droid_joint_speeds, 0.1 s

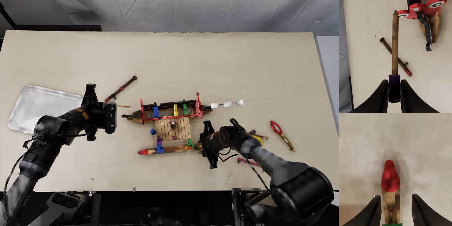R joints 28 91 -35 26 34 92, 200 -137 44, 5 26 -97, -99 -10 -8, 32. L joints -18 66 -51 -5 42 83, 287 191 224, 57 -23 -79, -80 7 -60, 10. Camera 7 2 933, 34 -2 -94, 0 -100 2

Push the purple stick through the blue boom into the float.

[0.00, 0.00, 0.00, 0.00, 0.00, 0.00, 0.67, -0.47, 0.08, -0.26, 0.47, 0.15, 0.00, 1.00]
